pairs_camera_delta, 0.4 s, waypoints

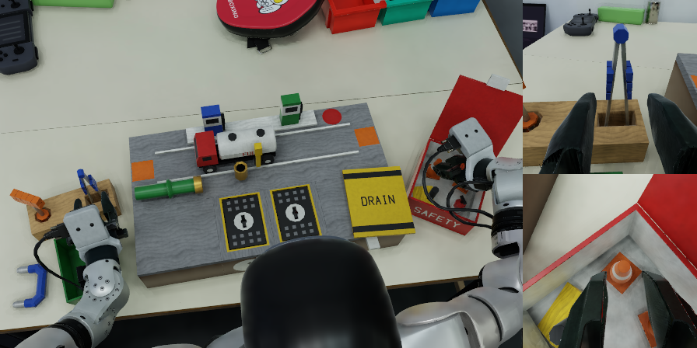R 336 -16 912, -31 -14 94, 88 -41 23, 26. L -284 45 828, -34 -76 56, 94 -30 16, 36. Camera 849, 0 -47 -88

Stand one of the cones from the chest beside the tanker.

R: position x=-7 y=-1 z=+15 rotation rx=+0.1 ry=+0.3 rz=-0.3 grip=+1 | L: position x=+0 y=+0 z=+0 grip=+1
